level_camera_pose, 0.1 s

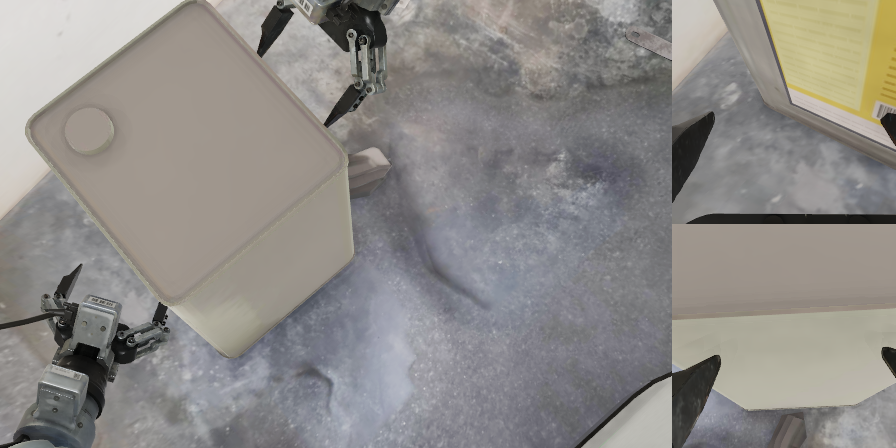R -46 792 404, -54 72 -45, -65 -1 76, 101. L -255 1026 278, 12 50 86, 96 17 -23, 101. Camera 1102, 0 95 32, 100 0 0
R489698351446572455435499576101 L436757320512550586596517477101

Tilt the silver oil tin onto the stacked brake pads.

R484694346446571455435499576101 L436757319513550586596517476101
